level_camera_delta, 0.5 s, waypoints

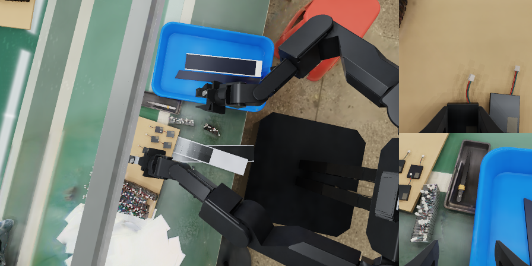R -4 1004 171, -74 67 2, 4 1 100, 45. L -208 1105 -39, -54 84 12, 22 0 98, 23. Camera 1133, 0 100 6, 100 0 0

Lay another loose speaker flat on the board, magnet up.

R500500500501500501501 L528459494500500500521
